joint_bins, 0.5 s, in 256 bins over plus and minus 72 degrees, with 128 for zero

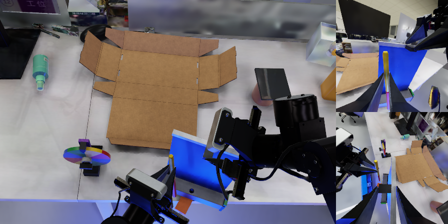R joints 18 73 84 -65 -33 -50, 256 -119 289, 26 67 -69, 96 -24 13, 38. L joints -74 87 34 58 -45 -4, 233 -39 220, 88 -48 1, -48 -87 15, 10. Camera -4 -1 857, 51 -3 -86, 6 -100 7

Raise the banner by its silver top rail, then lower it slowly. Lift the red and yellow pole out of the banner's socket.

128 124 113 139 128 128 0 157 114 116 123 168 97 0
